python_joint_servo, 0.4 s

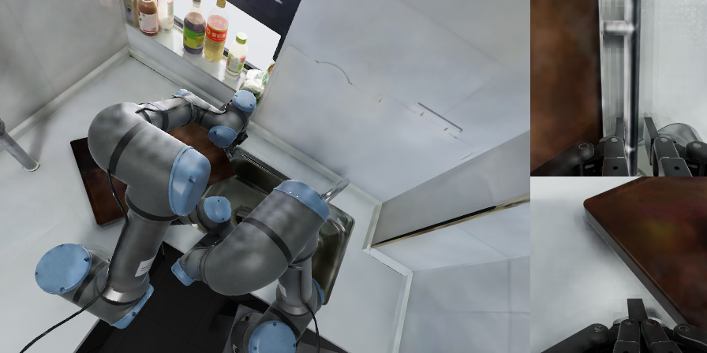R joints -23 -121 -137 27 115 -28, 231 204 215, -16 69 -70, 97 22 0, 0. L joints -98 -122 -96 -52 90 -56, 611 59 210, 0 0 -100, 74 -67 0, 19. Camera 4 0 1210, 48 -11 -87, 31 -91 28
right.servo_j([-0.406, -2.108, -2.384, 0.468, 2.005, -0.490])
right.gripper.move(0.000)
left.servo_j([-1.703, -2.131, -1.671, -0.914, 1.568, -0.986])
left.gripper.move(0.019)

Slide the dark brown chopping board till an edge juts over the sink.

right.servo_j([-0.428, -2.047, -2.515, 0.584, 1.675, -0.129])
left.gripper.move(0.018)
